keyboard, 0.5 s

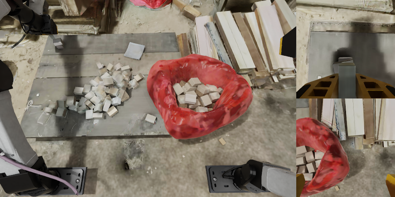R 349 241 228, -2 87 49, 100 1 2, 94. L -414 461 516, -3 89 45, 100 -1 8, 16. Camera 548, 1 91 40, 100 -1 0

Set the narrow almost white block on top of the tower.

L> d3 f19 s5 k2 e1 l1 x16
